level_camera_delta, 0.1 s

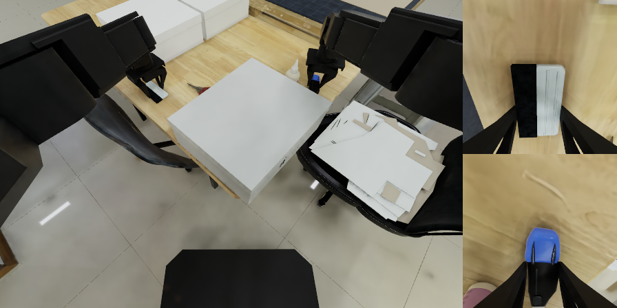R 264 455 522, 0 100 -1, 97 0 -26, 35. L -246 461 498, 1 100 -1, 69 0 72, 47. Base. Camera 473, 0 87 50, 100 1 0

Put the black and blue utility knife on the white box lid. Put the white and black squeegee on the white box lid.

R500500500500500500486 L499499500500500500487 B500500500
